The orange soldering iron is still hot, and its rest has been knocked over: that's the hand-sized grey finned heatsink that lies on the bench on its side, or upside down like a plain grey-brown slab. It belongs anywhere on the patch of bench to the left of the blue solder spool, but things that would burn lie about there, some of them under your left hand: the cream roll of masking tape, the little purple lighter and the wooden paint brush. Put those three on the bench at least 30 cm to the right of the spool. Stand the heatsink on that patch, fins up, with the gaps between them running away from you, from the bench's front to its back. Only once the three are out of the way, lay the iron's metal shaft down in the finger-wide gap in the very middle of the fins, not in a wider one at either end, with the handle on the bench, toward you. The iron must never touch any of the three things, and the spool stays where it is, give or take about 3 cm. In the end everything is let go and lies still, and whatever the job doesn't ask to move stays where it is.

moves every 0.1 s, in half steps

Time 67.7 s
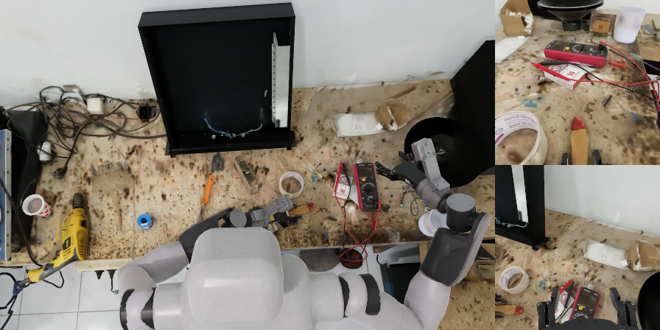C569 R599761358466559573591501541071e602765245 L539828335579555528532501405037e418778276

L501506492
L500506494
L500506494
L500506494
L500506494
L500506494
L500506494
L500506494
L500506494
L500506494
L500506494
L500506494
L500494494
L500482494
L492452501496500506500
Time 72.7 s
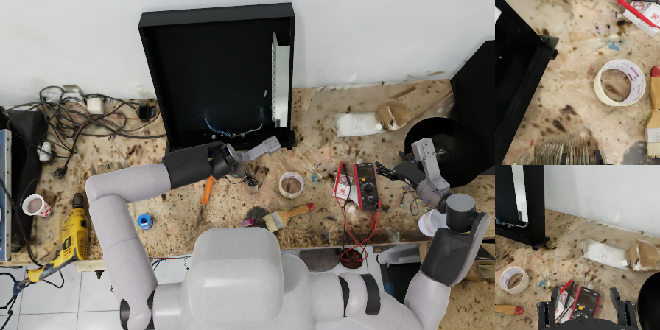C569 R599761358466559573591501541071e602765245 L501813363530594515545500411038e412723320

L500512500
L500514500
L500508500500500498462
L500504498500500498462e500492502
L498502498500498500471e500490502
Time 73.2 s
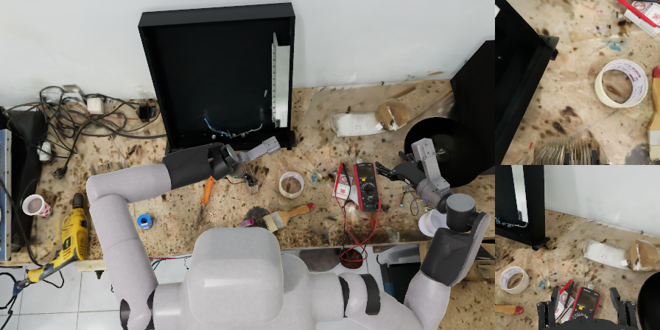C569 R599761358466559573591501541071e602765245 L501815363531594516545500411030e413723320

L498502498500500502471
L498502500500500502471
hold
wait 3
L498490500
L498478500
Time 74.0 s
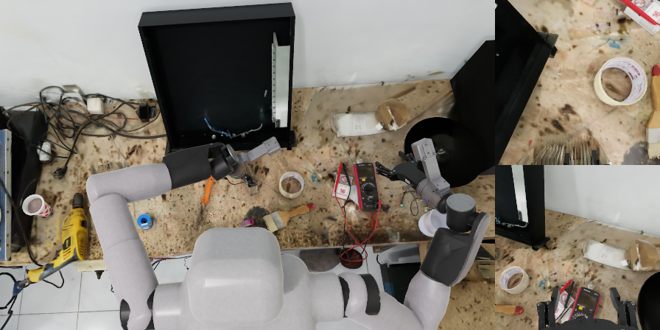C569 R599761358466559573591501541071e602765245 L500814362530594514545499411030e412722320

L488452503506496498490
L477430510510490495490
L442422508513482491490
L418422508515478489490
L388444506519470489490
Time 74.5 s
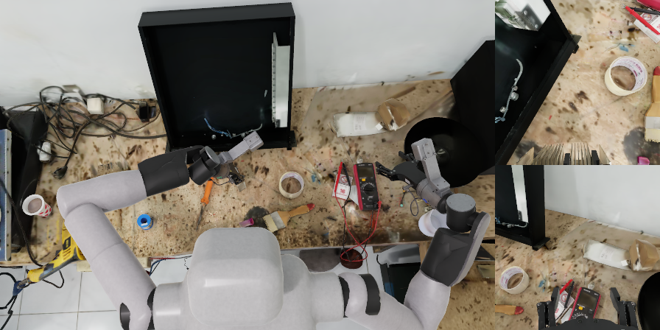C569 R599761358466559573591501541071e602765245 L486800362531591527557504418030e397718310

L376460507525464486490
L366482499523464486490
L363492497519466487490
L363496497517466487490
L365496495517466487490e448508363
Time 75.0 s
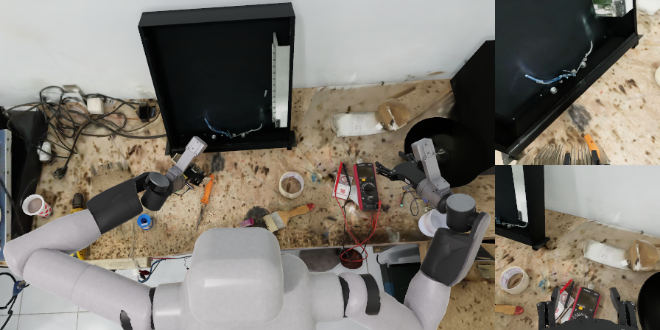C569 R599761358466559573591501541071e602765245 L453796363529580553580511441030e376717280

L365498493517468487490e463504368
L363498495519466487490
L362496498519466487490
L365498495517468489490
L360502498519466489490
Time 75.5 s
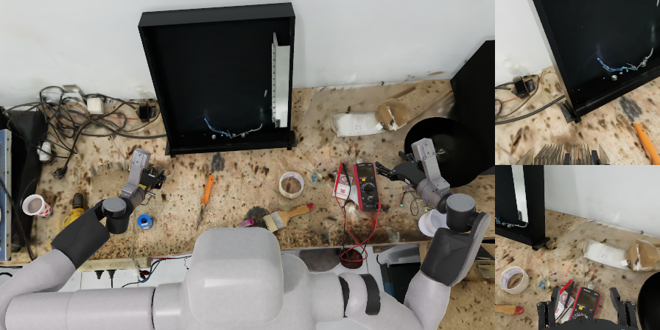C569 R599761358466559573591501541071e602765245 L419796362519566573594508468030e371715254

L362504498521464487490
L365522495519466489490
L373534495517470491490
L401552495513474491490
L430560497513476491490
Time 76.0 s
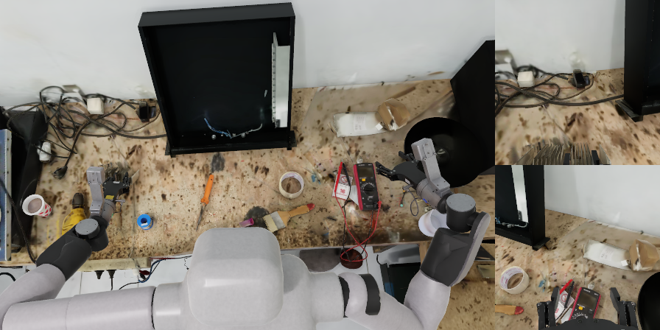C569 R599761358466559573591501541071e602765245 L389804362502552585600501496030e371714249

L464556500508486495490
L476548500502494500490
L488526505
L494514504
L500506502
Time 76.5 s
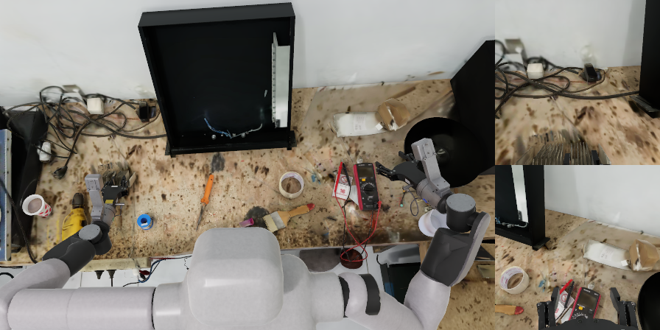C569 R599761358466559573591501541071e602765245 L385812362499550587600500501030e371718256

L500504500
hold
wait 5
L499510484494500498504
L500518470490500499500
L499524462486500499500
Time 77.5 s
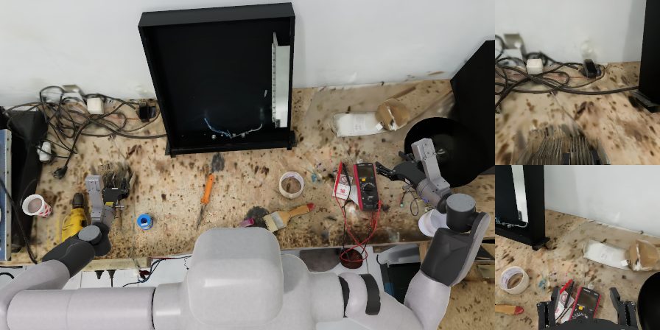C569 R599761358466559573591501541071e602765245 L385814359499553585600500501030e371717255

L500524464486500499490
L500524470488500499490
L502524472488500499504
L502530472488500499500
L502526476490500499490
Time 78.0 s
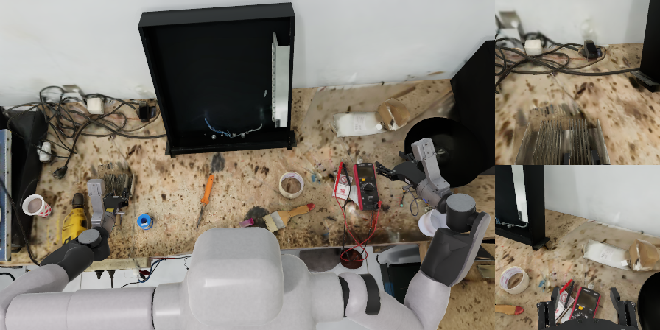C569 R599761358466559573591501541071e602765245 L384820353499561579600501501030e371716253

L503524484490500499490
L503524486490500499504
L503522490492500499500
L501518492494500498490
L502510496496500498514
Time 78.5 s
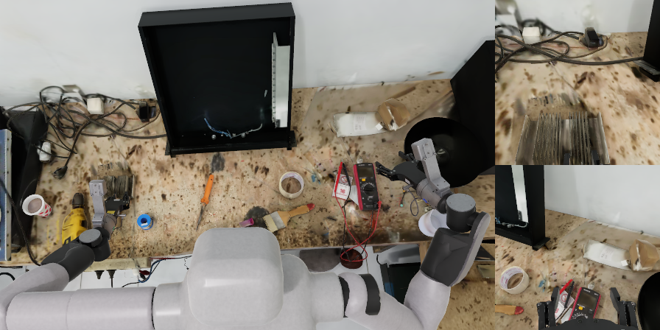C569 R599761358466559573591501541071e602765245 L384824350499566575600500501031e371717254

L502510494496500498505
hold
L504498504
L504498504
L502498504
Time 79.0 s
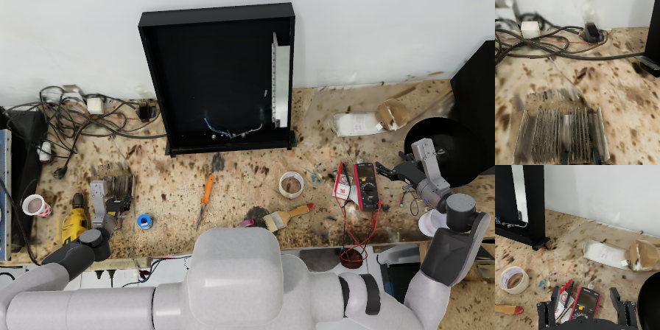C569 R599761358466559573591501541071e602765245 L385825350499567574600500501035e371717254

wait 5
L500486500
L500474500
L504450500
L508432501
L524440506502510506500
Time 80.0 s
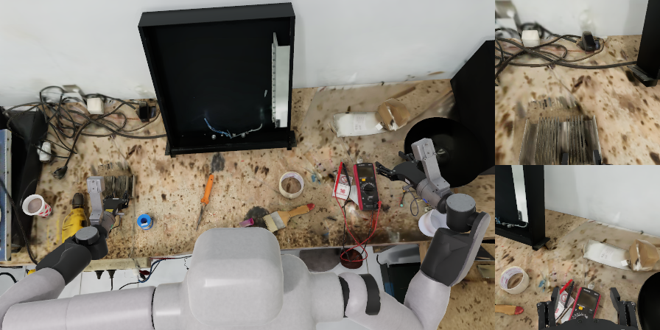C569 R599761358466559573591501541071e602765245 L387815350500567574600500499035e371714248

L539460507503520510500
L540482503503540514500
L536490502503556520500
L526498500502558524509
L532500502502560524509
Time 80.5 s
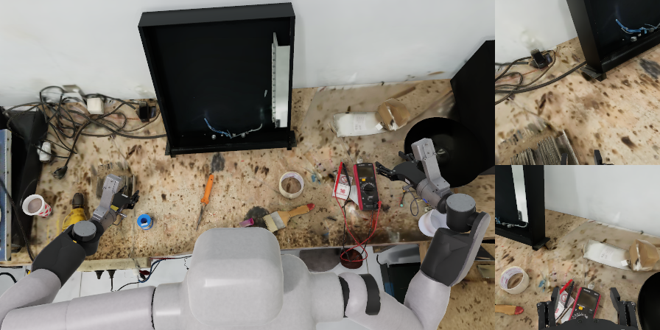C569 R599761358466559573591501541071e602765245 L398811351523567571588516456040e371713246

L540502505502562524506
L547500509502562524500
L549500511504562524500
L551500511506562524500
L551502509504562524500
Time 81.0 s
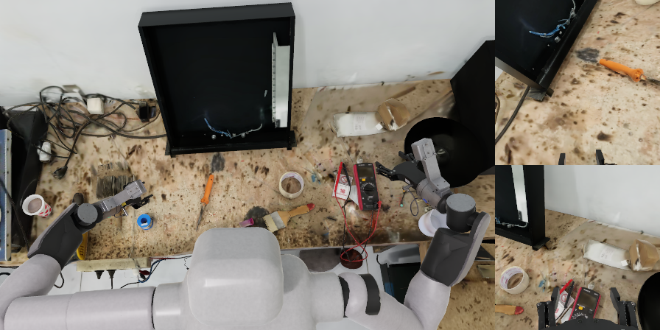C569 R599761358466559573591501541071e602765245 L411813351544574551543533416044e371715253

L551502511504562524500
L549500513504562522500
L549500511504564522500
L553500512504564524500
L561500514504564524500e512532561
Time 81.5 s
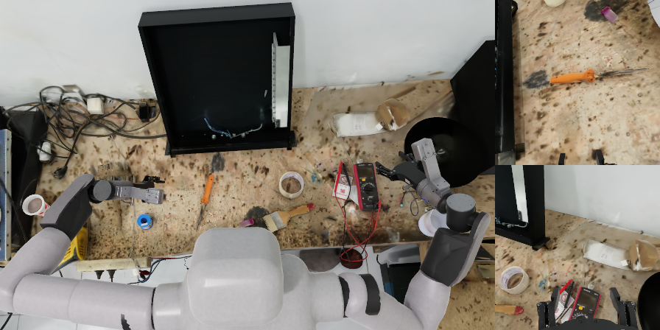C569 R599761358466559573591501541071e602765245 L424814352549584524481537409044e372720268

L565498514504564522500e519536565
L567502509503562520500
L563504508504564522500
L561498512504564522500
L555498512504564524500
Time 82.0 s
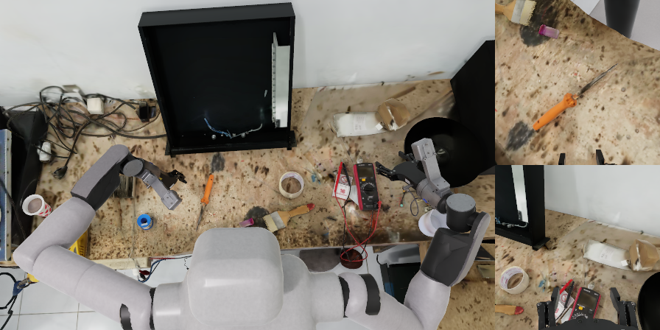C569 R599761358466559573591501541071e602765245 L439814354537593500427529438044e380726287

L553500510504564524500
L553502508504564522500
L553504508504566522500
L557506508504562524500
L563508510504560522500
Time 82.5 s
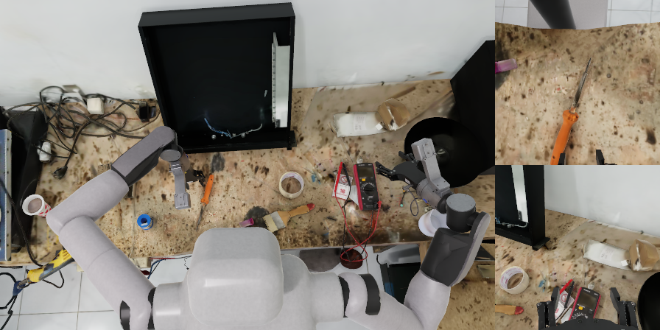C569 R599761358466559573591501541071e602765245 L453815355512598487401511490044e394726306

L555508506501552518500e573478567
L540508505501542516500e564470556
L522504506503530512500
L518504503501520508500
L510504501500508502500
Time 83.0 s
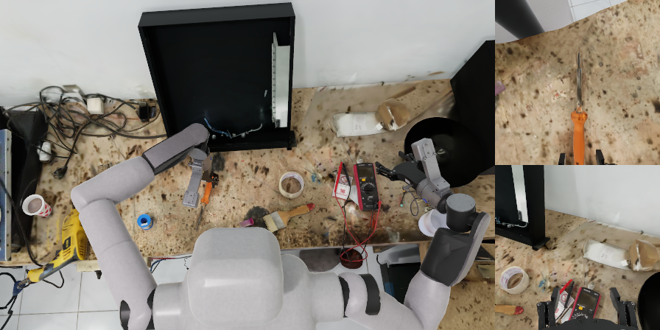C569 R599761358466559573591501541071e602765245 L460817356498599487402500519044e406723317

L504502502e509486507
Le504484504
hold
hold
L504502498
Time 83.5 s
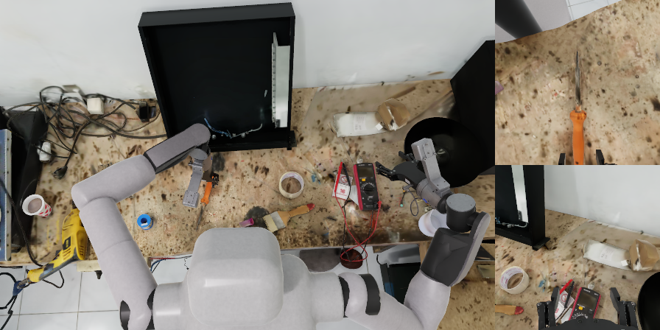C569 R599761358466559573591501541071e602765245 L460817357497599487402500520044e407721318

hold
hold
hold
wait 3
L498520496
L497536492500502500500
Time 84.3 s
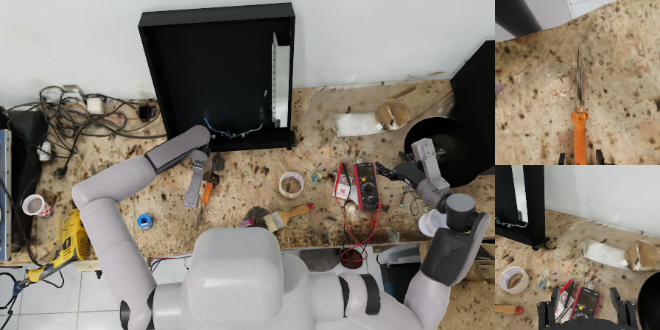C569 R599761358466559573591501541071e602765245 L460819356497599488402500520044e407722318

L499536490
L502530494e513498507
L502526498e515494509
L496520500
L498514502
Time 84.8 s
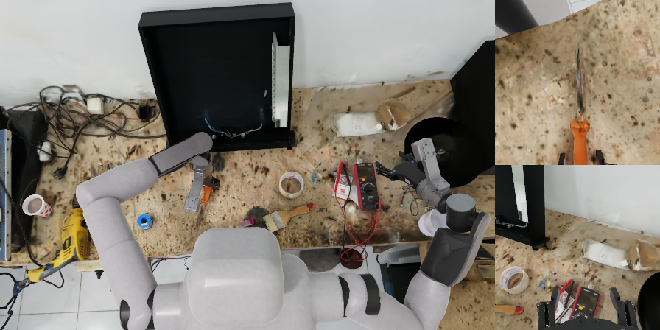C569 R599761358466559573591501541071e602765245 L460826355498599487402500521044e409724318

L502512500
L502512500
L502514498
L500514500
L500514500
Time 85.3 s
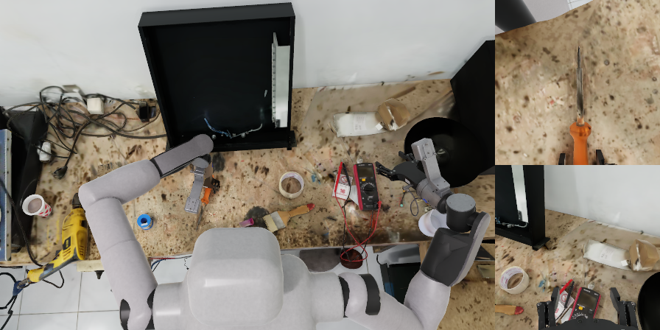C569 R599761358466559573591501541071e602765245 L460829355497599487402500521044e409725318

L502508500498500500460e510498505
L504504498498500500460e508494505
L500500502500502502470
L500498502500500500480
L500498502500500500480
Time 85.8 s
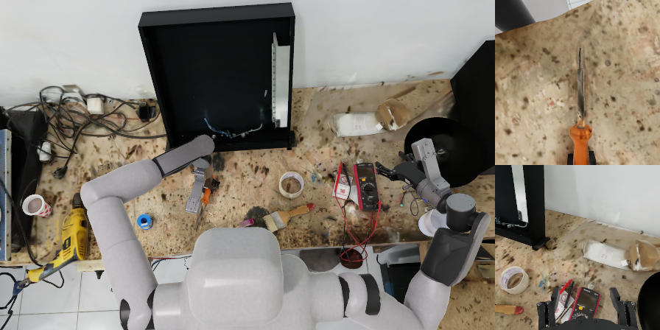C569 R599761358466559573591501541071e602765245 L460830355497599486402500521021e410724319

L500498502500500500480
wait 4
L502488500
L500476500
L490454501502498502490
L480440499502494502490
L472444500502470502490
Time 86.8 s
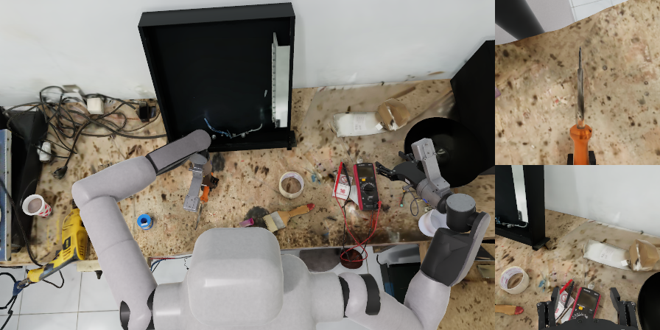C569 R599761358466559573591501541071e602765245 L460820354499599486401501515021e406719317

L466454496502446502490
L449458489500436502490
L439456486500432502490e439456454
L433466485500430504490e440460448
L433474485500430504490
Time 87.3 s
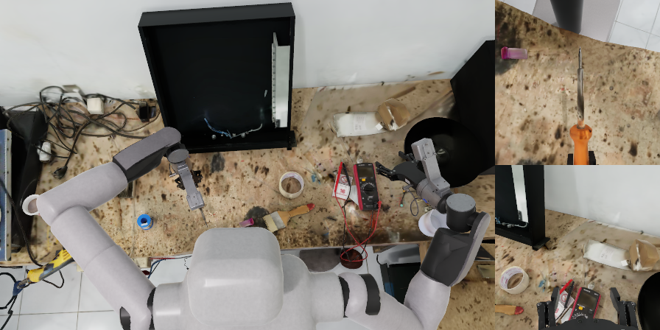C569 R599761358466559573591501541071e602765245 L448810352507599488411501455021e393710307

L433486481500430502490
L434492478500430500490
L434496476498430500490
L434498478498430500490e457496433
L433500481500430500490
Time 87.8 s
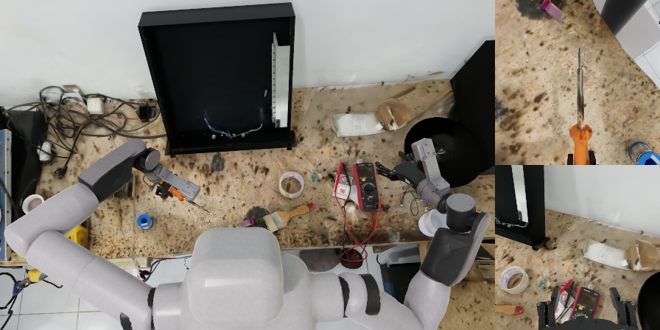C569 R599761358466559573591501541071e602765245 L431809347512599494456500410021e380710290

L430500479500430500490
L432500479500430500490
L432500479502430500490
L432500479502430500490
L432498479500430498490
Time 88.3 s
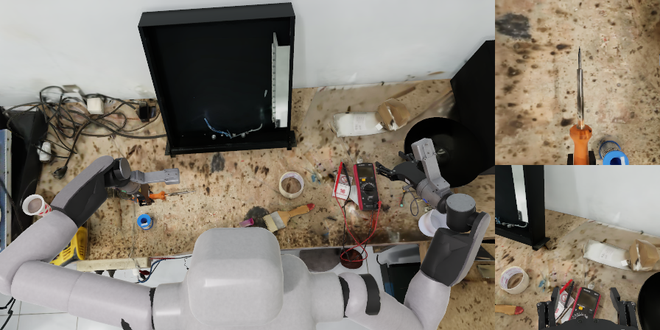C569 R599761358466559573591501541071e602765245 L414809342513599503519500402021e373712272

L433498481500428498490
L433500481500428500490
L434502478500430500490
L436502480500430500490
L442504480500430500490
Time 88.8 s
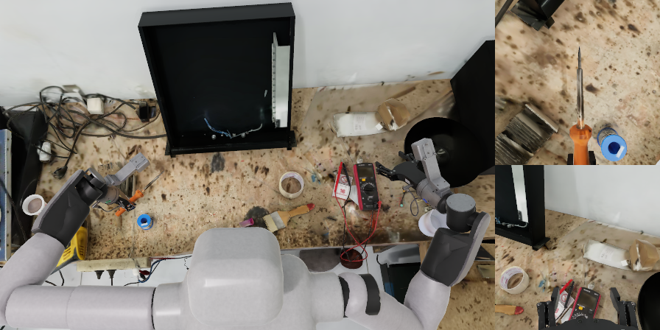C569 R599761358466559573591501541071e602765245 L398809338510599511575500434021e371714259

L447506482500432502490
L436518478498432502490
L424528475498432500490
L432530477498438502490
L451528481498446502490
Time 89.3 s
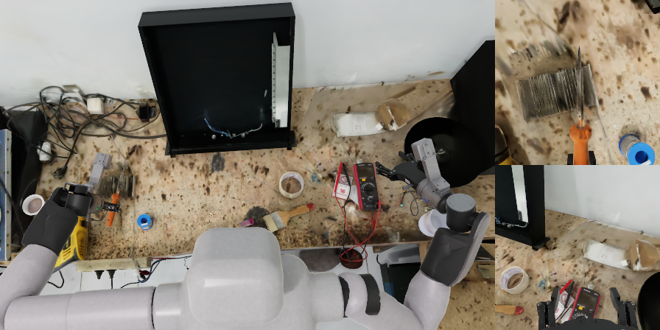C569 R599761358466559573591501541071e602765245 L383813334502599514599500485021e371715253

L471530488500466500490
L475532490500482502490
L487526491498492500490
L496520494
L502512498
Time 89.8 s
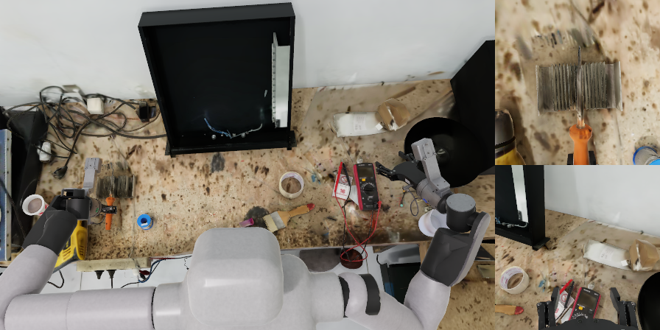C569 R599761358466559573591501541071e602765245 L378819333499599515600501502021e371715254

L504506496
L504502498
L504502498
L504502498
L504502498
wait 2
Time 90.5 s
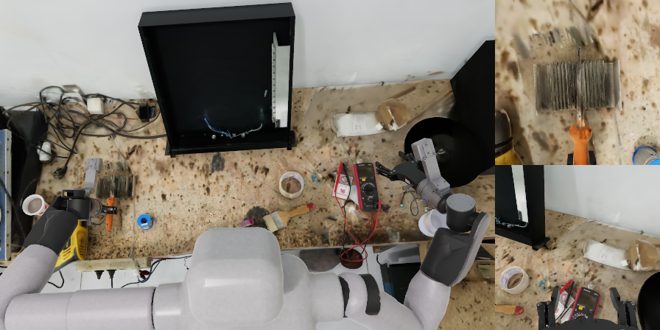C569 R599761358466559573591501541071e602765245 L379820333500599514600500502021e371715254

hold
L502508502500496500490
L506518504500492500490
L500522502
L498524498
L496524498
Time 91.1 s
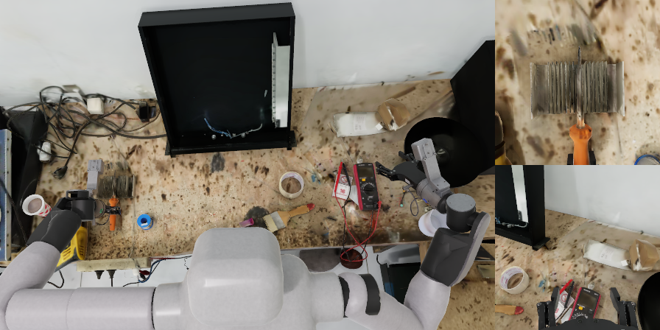C569 R599761358466559573591501541071e602765245 L380824333499599515600500506021e371715257

L498524498
L500518500
L500514498
L500508500
hold
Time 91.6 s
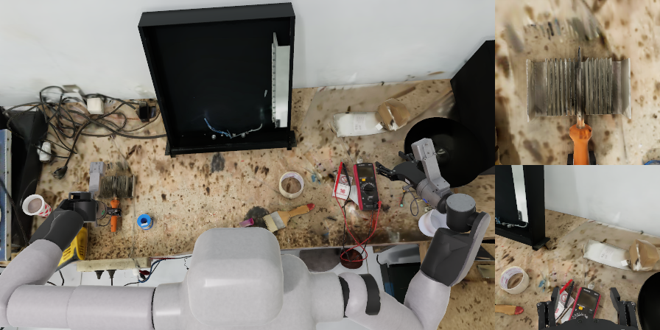C569 R599761358466559573591501541071e602765245 L379828333499599514600500505021e371715259

hold
hold
L500500500500502500515
L500500500500502500515
L500500500500500500513
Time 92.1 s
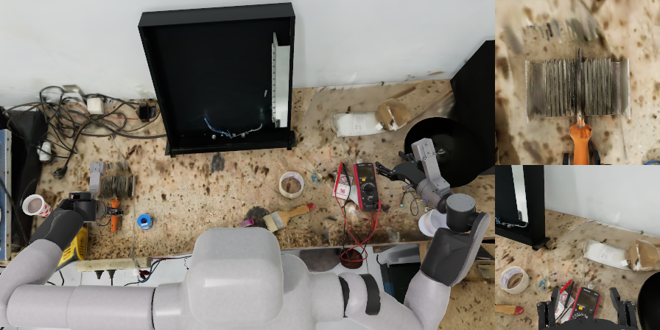C569 R599761358466559573591501541071e602765245 L380828333499599514600500505034e371715259

hold
hold
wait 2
L500490500
L500480500
L498456498
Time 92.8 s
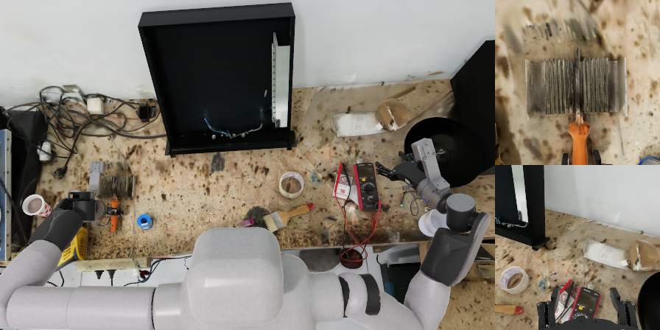C569 R599761358466559573591501541071e602765245 L380825332500599513600500504035e371715257

L498440494
L499434488502498502515
L501434482502498500515
L501450486502500500509
L497466492
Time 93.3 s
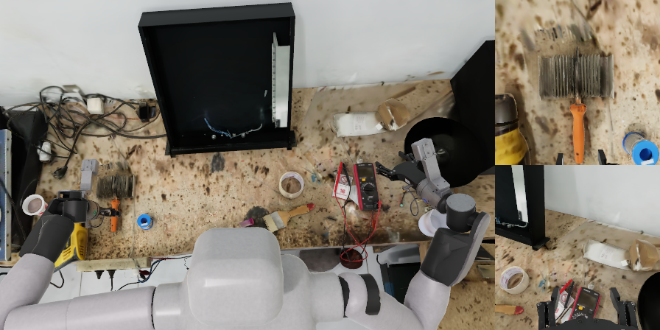C569 R599761358466559573591501541071e602765245 L380812328500599513600500505049e371715247

L500484496
L498492500
hold
hold
hold
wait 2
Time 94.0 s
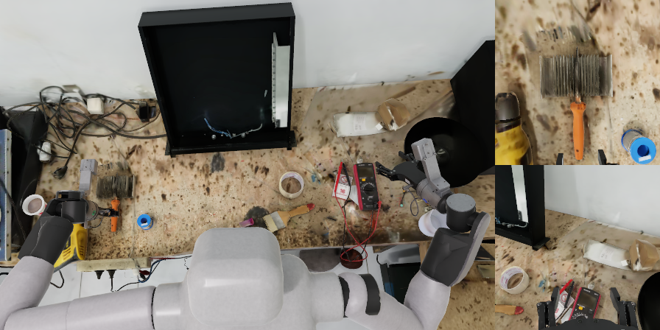C569 R599761358466559573591501541071e602765245 L380811328499599514600500505049e372715246

hold
hold
hold
hold
hold
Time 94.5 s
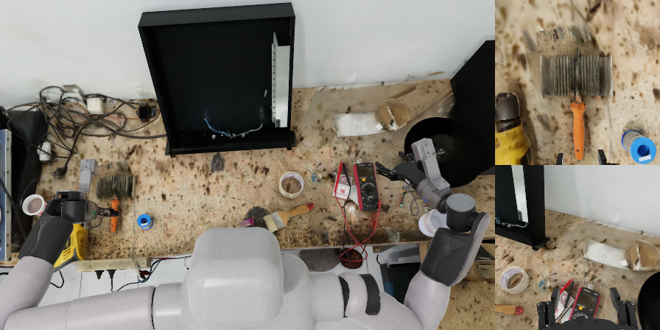C569 R599761358466559573591501541071e602765245 L380810328499599514600500505049e372715245

hold
hold
hold
hold
hold
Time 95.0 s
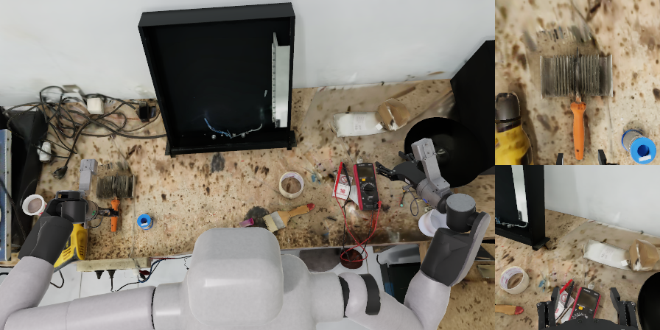C569 R599761358466559573591501541071e602765245 L380810328499599514600500505049e372715245

done
